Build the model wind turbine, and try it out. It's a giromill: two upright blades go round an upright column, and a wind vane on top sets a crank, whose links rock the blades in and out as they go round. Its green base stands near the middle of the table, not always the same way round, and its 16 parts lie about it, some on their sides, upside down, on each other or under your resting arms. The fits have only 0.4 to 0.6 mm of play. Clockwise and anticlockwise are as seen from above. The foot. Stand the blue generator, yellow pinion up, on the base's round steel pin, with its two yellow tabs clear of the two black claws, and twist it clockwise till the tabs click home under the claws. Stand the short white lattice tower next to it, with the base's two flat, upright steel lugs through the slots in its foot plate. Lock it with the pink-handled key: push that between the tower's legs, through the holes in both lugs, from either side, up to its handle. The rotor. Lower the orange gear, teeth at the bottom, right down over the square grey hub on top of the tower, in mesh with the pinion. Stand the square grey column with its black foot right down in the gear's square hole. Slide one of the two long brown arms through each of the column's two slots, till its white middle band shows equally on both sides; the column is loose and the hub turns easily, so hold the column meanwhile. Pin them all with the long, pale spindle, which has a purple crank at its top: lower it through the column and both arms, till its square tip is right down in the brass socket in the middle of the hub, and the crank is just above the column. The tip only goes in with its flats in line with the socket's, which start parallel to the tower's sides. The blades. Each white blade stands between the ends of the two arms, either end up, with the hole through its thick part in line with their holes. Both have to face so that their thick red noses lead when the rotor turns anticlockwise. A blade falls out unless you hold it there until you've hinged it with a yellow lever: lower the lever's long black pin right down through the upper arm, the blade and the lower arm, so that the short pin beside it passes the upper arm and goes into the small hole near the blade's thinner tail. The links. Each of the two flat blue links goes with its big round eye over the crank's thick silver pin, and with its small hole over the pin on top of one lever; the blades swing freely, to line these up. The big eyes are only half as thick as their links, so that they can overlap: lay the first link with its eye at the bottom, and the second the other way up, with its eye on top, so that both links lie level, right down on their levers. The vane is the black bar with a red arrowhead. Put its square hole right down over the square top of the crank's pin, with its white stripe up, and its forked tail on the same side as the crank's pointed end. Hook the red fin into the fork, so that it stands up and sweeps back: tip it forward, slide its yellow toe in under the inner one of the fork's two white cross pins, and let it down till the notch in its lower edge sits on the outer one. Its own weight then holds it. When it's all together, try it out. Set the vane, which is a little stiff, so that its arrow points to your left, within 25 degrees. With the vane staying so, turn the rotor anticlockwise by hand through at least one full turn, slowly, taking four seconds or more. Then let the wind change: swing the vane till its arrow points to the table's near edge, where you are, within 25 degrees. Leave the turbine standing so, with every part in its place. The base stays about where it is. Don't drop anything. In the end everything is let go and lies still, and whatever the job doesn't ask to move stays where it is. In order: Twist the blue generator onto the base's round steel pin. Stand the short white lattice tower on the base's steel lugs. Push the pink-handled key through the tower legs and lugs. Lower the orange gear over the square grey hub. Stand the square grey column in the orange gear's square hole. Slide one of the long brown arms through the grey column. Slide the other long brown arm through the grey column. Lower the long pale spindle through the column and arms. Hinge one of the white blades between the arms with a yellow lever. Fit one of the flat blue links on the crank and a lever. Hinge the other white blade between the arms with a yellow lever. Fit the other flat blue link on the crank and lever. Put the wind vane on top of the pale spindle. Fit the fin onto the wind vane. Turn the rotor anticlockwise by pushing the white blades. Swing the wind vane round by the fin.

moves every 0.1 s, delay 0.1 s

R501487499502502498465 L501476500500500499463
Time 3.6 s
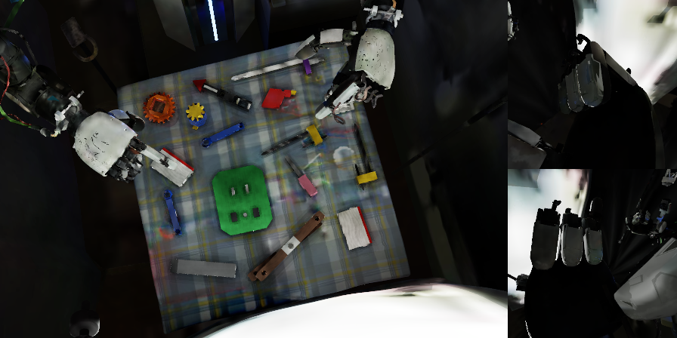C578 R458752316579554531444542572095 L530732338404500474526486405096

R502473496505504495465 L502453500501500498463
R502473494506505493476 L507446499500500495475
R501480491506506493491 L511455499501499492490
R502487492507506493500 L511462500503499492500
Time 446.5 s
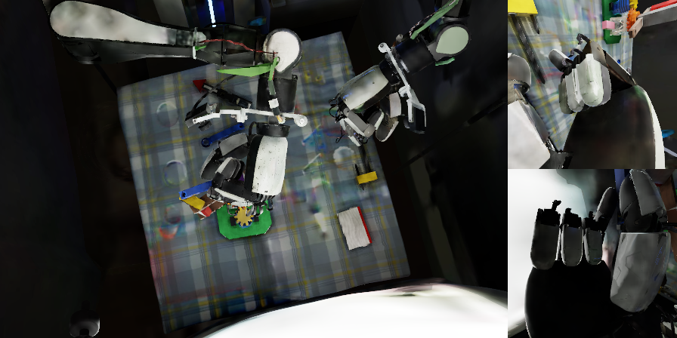C578 R487718293453587487475501597009 L559762322507597475403500476025

R499503500
R499503500
R499503500
R499503500
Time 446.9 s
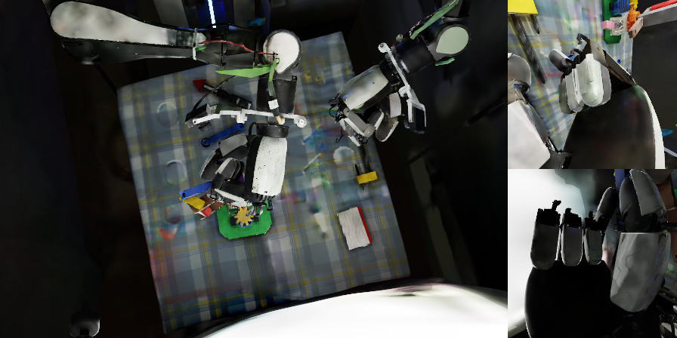C578 R487720293453587487475501597009 L559762322507597475403500476025

R499502500
hold
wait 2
R499502500
R500503500
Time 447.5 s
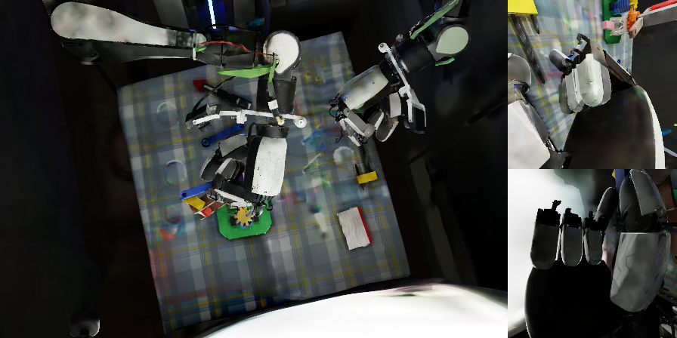C578 R487720293453587486475502597009 L559762322507597475403500476025

R500503500
R500503500
R500503500
R500503500
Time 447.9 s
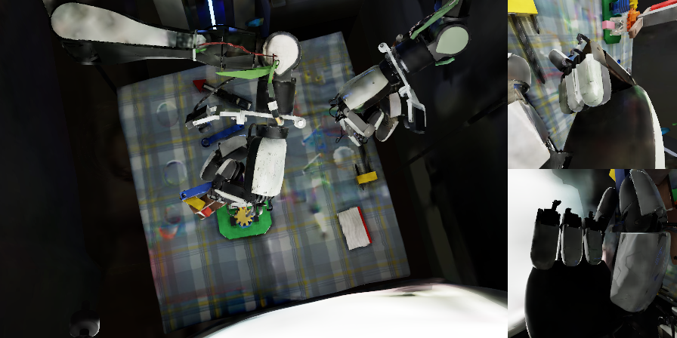C578 R487722293453587487475501597009 L559762322507597475403500476025

hold
hold
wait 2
R500500500501500500514
hold
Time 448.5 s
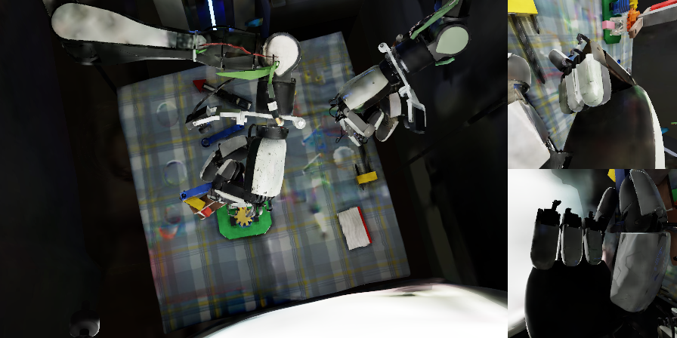C578 R487722293453587486475501597009 L559762322507597475403500476026

hold
R500500500500499500496
R500500500500499500495
hold
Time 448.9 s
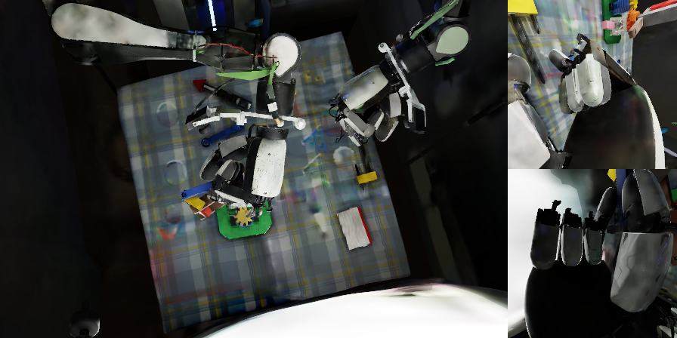C578 R487722293453587487474501597012 L559762322507597475403500476026

hold
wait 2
R500500500500500500505
R500500500500500500505
hold
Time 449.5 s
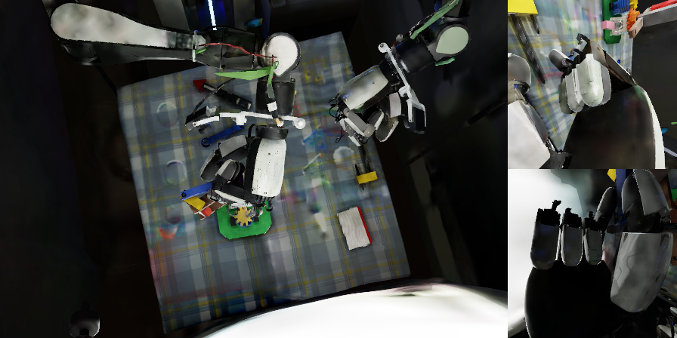C578 R487722293453587487474501597012 L559762322507597475403500476026

hold
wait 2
R500500500500500500514
R500500500500500500514
R500500500500500500511
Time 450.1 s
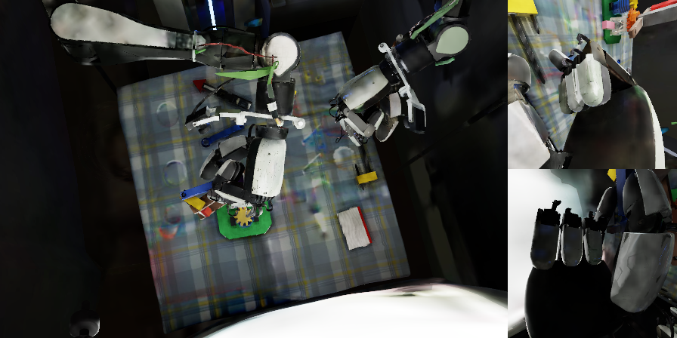C578 R487722293453587487474501597017 L559762322507597475403500476026

R500500500500500500508
R500500500500500500506
R500500500500500500505
R500500500500500500505
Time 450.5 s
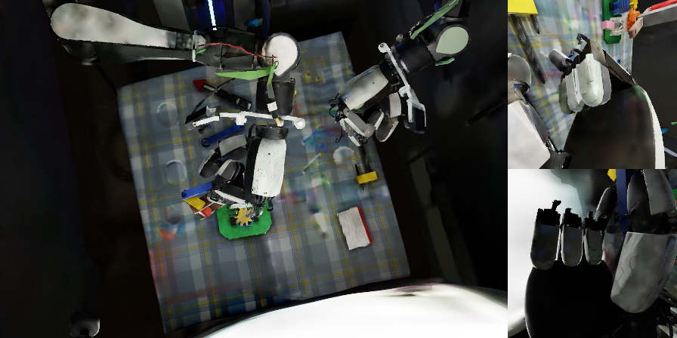C578 R487722293453587487474501597021 L559762322507597475403500476026

R500500500500500500505
R500490500500500500505
R500481500
R500477500
R500474500
R500476500
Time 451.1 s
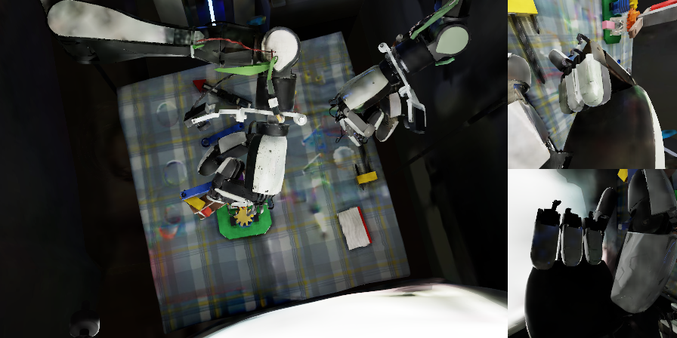C578 R487715293452587487473500596021 L559762322507597475403500476026

R500476500
R500485501
R500494501
hold
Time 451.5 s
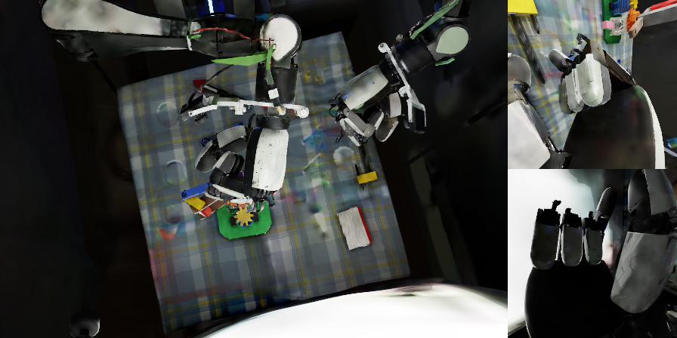C578 R487708293453587486473501596021 L559762322507597475403500476026

hold
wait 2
L500507499
L500514498
L499518498501499500500
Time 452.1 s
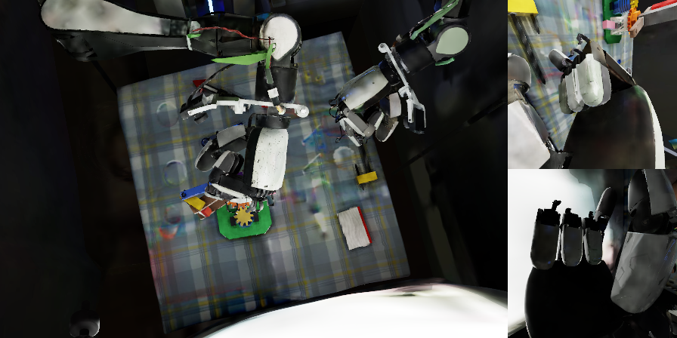C578 R487708293453587486474501596021 L560764322507596475403501476026

L498516498
L498513498
L499508499
L500507499
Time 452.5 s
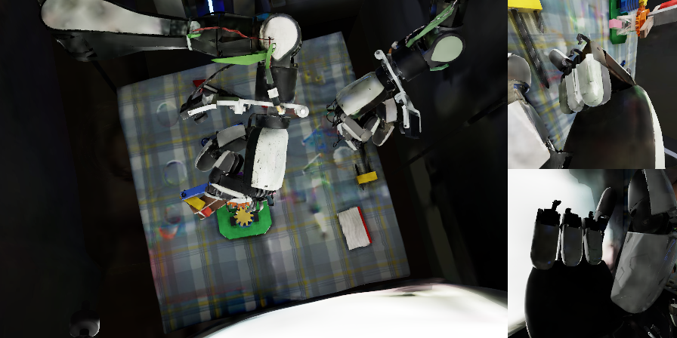C578 R487708293453587486474501596021 L559769321507597475403500476026

L500507499
L500509499
L499509499500499500500
L499508500
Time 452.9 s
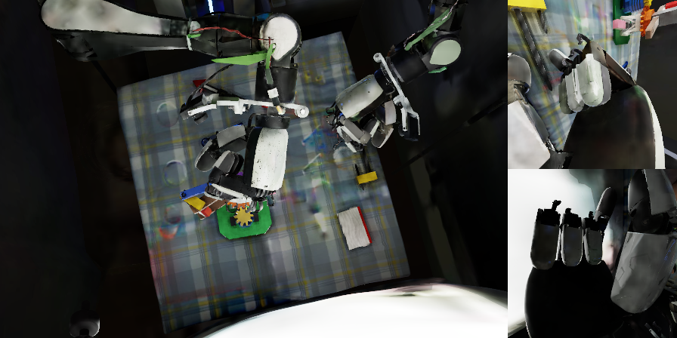C578 R487708293453587486474501597021 L559771321507597475403501475026

L499505500
L500503500
hold
hold
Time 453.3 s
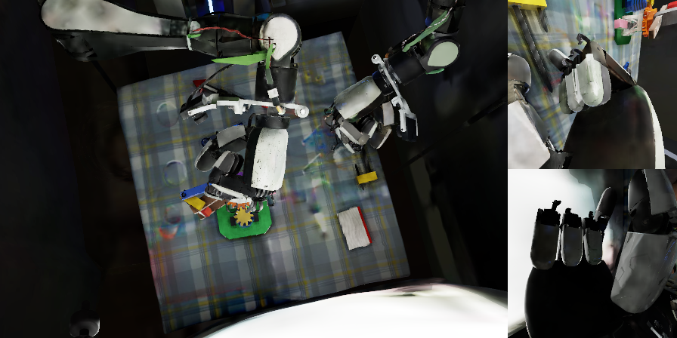C578 R487708293453587486474501597021 L559772321507597475403500475026

hold
L501502500
L500503500
L500504500
L500504500
L500504500
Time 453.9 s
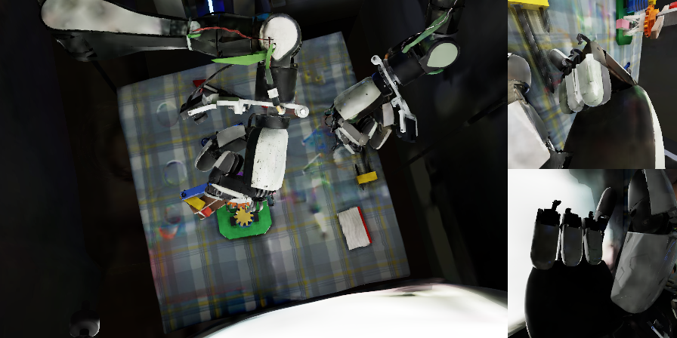C578 R487708293453587486474501597021 L559773321507597475403501475026

L500503500
L499503500
L499504500
L500500500
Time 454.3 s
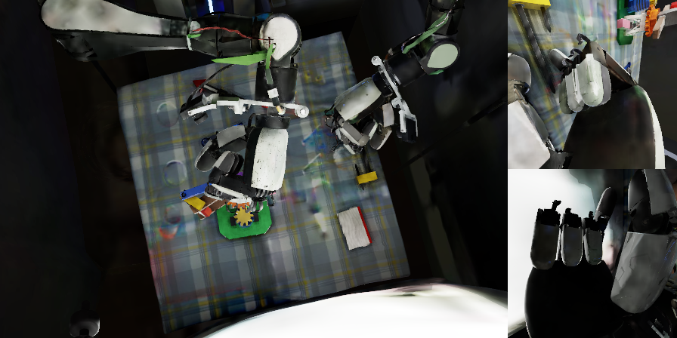C578 R487708293453587486474501597021 L559774321507597475403500475026

hold
hold
hold
L501501500500500500490
L501501500500500500490
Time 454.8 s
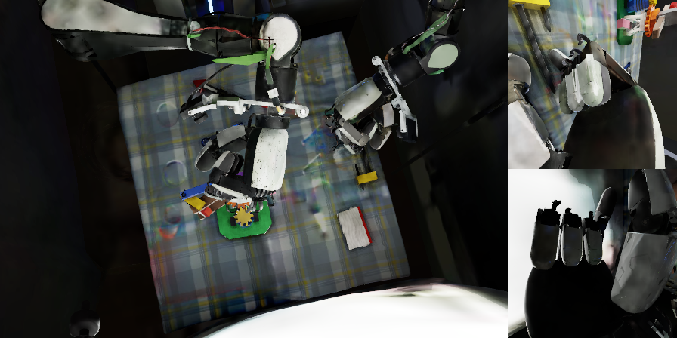C578 R487708293453587486474501597021 L559774321507597475403500475026

L500500499500500500494
hold
hold
hold
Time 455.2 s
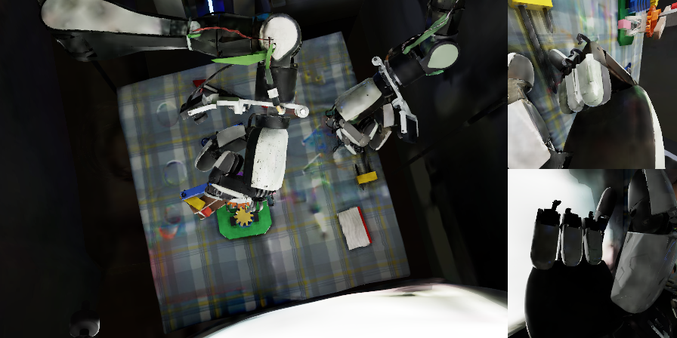C578 R487708293453587486474501597021 L560774320507597475403501474021

hold
L499502500500500500490
L500503499500500500490
L500502500500500500494
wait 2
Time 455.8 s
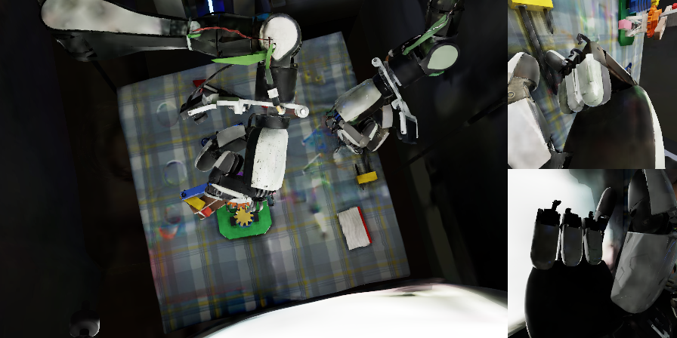C578 R487708293453587486474501597021 L559775320507597475403501475010

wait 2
L499504500
L500504499
L499504500
L499504500
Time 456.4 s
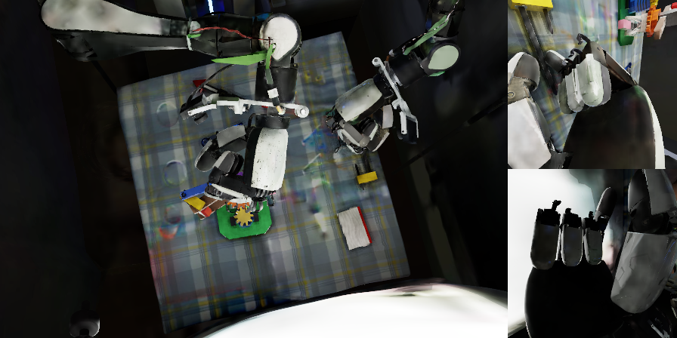C578 R487708293453587486474501597021 L560775320507596475403500475010

L499504500
L499502500500500500492
L499502501500500500492
L498502501
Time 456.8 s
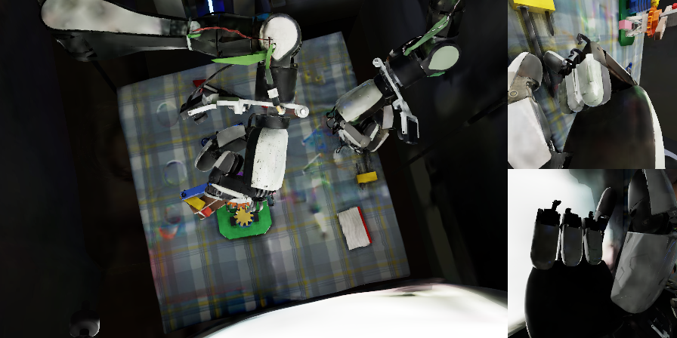C578 R487708293453587486474501597021 L560775320507596474403500475004

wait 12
L500500500
hold
hold
hold
hold
hold
hold
L500487500
L500475500
L502465500
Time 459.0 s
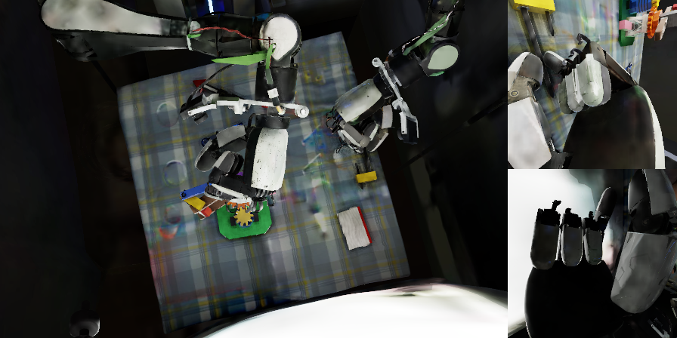C578 R487708293453587486474501597021 L558774321506597477403500475003

L506460497
L508471496497499499500
L509485497497499498500
L506494499
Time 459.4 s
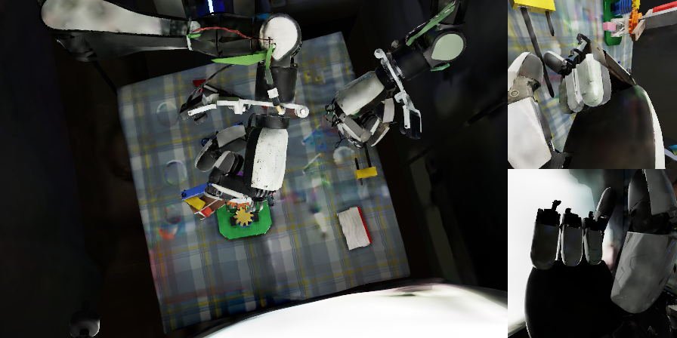C578 R487708293453587486474501597022 L559765320506597476403500474003

L503495500
L503495499
L504495499
L504495499
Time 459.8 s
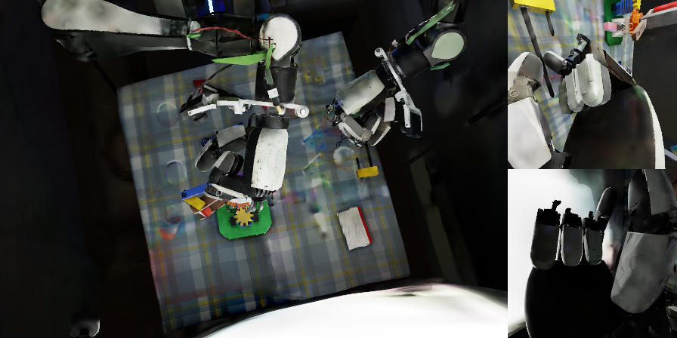C578 R487708293453587486474501597022 L559765321507597476403500475003

L503496499
L502498499
hold
hold
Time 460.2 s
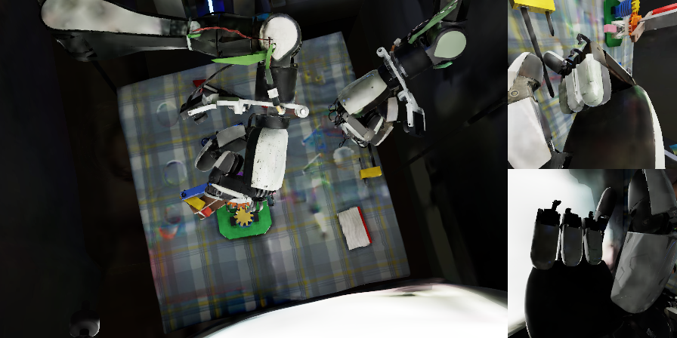C578 R487708293453587486474501597022 L559764320507597475403500474003

hold
R510498495503494498513 L494499496496501494500
R521497491506488497513 L489498493492502488500
R527493490507485494511 L485495492490502485500
R528486491507485492508 L485493493489502485500
R527479496508486491506 L486488493488502485500
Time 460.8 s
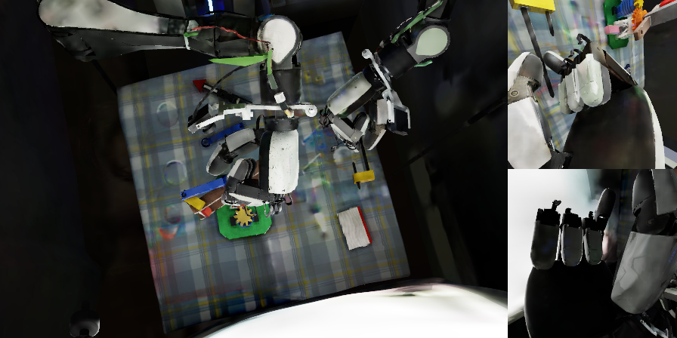C578 R494708291458590488460494591029 L555762317521591463404513477003

R526475500509487490505 L487486493489502485500
R524470506509491492505 L488484494490502487500
R523468510509493495505 L489484495490502489500
R521471511507494497500 L491485497491501491500
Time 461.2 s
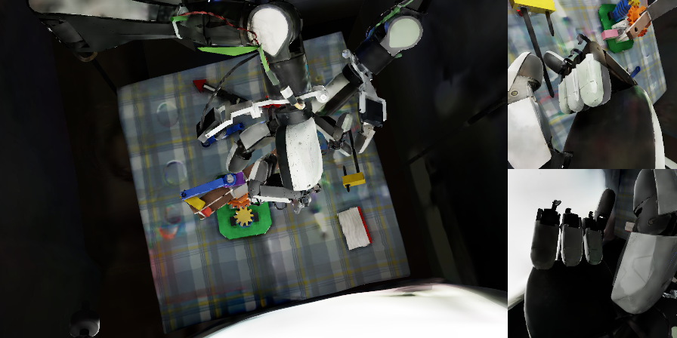C578 R502699291468595494445487583031 L551757314536578449407528477003

R529479512506494502500 L492484497492500491500
R535485512504493507500 L491482497491500491500
R537489513503494507500 L491482497491501491500
R540498514502493508500 L491482499492500492500
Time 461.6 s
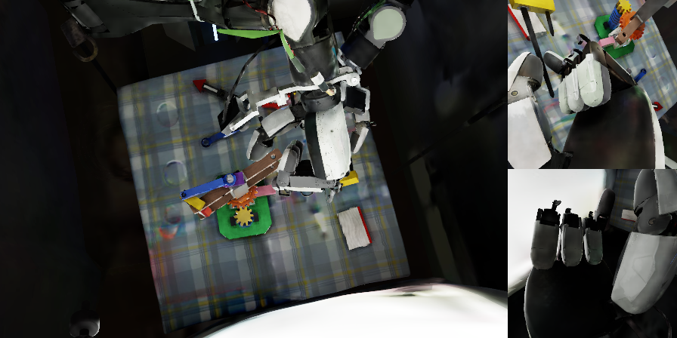C578 R512690294464593498440479577031 L547750313545565439411537474003

R541504513501492509500 L491478499491500491500
R538508511500492509500 L492479499491500492500
R538512513499492509500 L492479500491500492500
R539514513499491509500 L492476501490500491500
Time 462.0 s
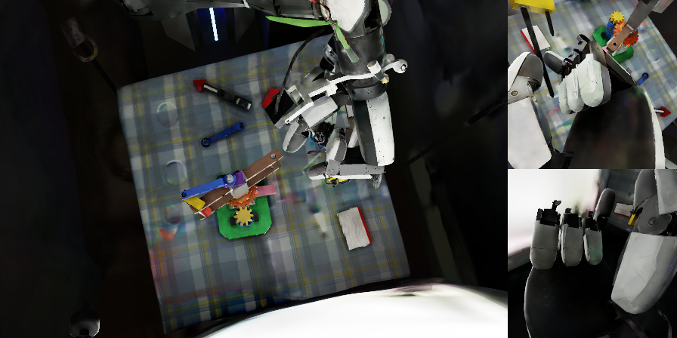C578 R526692298452587494436469570031 L543741312552550431416545470003

R537515513499492508500 L491476501489501492500
R524509510499495504500 L490472502488501491500
R512503507 L490469502487501490500
R504500503 L492473503489500492500
